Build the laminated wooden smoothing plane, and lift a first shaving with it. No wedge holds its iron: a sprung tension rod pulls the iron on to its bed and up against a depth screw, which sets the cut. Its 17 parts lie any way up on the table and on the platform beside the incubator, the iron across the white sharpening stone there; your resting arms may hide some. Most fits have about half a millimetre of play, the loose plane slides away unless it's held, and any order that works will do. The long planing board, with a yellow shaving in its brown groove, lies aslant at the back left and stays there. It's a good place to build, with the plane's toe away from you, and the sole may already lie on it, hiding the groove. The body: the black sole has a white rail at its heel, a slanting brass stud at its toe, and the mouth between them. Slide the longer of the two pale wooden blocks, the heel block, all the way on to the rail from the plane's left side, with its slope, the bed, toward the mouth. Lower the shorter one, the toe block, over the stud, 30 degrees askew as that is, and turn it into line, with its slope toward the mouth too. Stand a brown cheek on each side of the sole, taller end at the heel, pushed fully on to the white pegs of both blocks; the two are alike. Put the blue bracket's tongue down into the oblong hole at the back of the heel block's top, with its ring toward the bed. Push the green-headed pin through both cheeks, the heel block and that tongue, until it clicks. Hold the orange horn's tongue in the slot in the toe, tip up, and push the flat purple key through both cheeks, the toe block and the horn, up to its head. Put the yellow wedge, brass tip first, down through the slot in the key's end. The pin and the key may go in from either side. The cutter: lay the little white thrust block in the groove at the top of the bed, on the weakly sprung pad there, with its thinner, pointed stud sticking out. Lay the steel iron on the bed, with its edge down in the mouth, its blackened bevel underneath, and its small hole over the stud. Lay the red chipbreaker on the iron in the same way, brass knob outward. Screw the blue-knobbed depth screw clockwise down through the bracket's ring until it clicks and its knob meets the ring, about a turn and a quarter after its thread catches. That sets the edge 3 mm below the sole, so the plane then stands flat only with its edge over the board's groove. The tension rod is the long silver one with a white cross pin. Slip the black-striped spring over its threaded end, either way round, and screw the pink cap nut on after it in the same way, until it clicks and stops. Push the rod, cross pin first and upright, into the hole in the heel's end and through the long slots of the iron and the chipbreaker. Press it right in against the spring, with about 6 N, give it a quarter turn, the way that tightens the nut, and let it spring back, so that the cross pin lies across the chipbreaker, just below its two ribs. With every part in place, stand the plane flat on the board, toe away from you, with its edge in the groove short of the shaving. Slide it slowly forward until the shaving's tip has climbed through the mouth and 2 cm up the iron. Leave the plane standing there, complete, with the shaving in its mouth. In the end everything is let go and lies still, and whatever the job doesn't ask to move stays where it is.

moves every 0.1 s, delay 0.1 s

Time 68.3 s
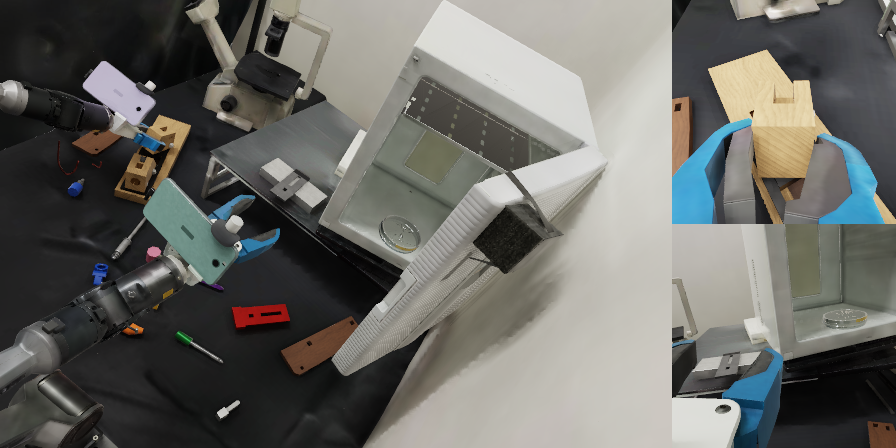C541 R521641393563497577577512437061 L452699495542553574587500450044

L496499499504498498490
L497499500504499498490
L498499500504499498490
L499499500503499498490
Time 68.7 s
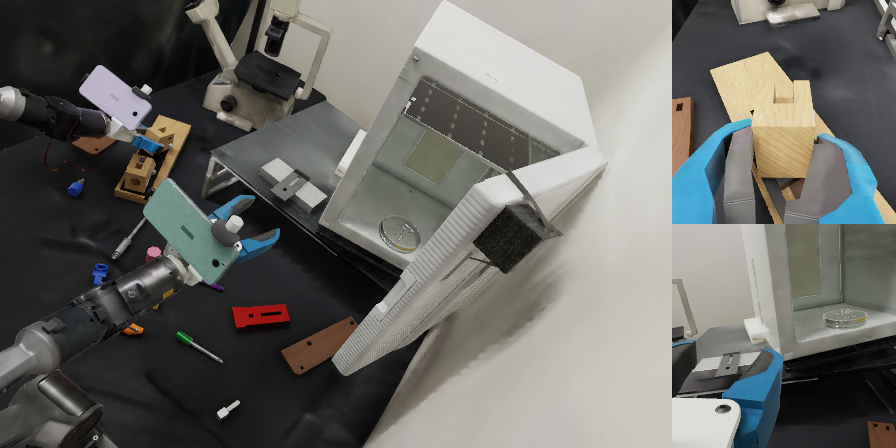C541 R521641393563497577577512437061 L452700495543549576587500450044

L500499501
L500500502
L500500502
L500501502
